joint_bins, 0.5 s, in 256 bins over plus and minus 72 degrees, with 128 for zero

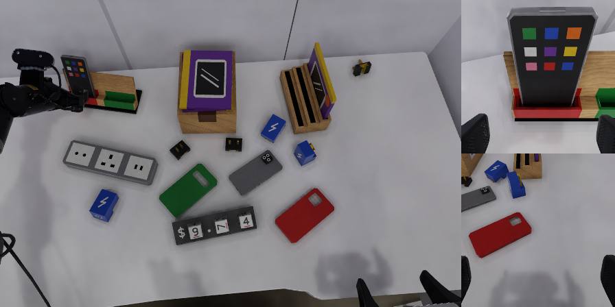R joints 1 -3 -27 0 64 0, 102 -300 178, 85 5 -52, 4 -100 -3, 100. L joints 3 120 -100 -15 39 24, 558 305 90, 59 -13 -80, -22 -97 -1, 81. Camera 100 -34 799, 37 -3 -93, -7 -100 0

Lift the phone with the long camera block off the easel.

128 128 128 128 128 128 255 128 128 128 128 128 128 206
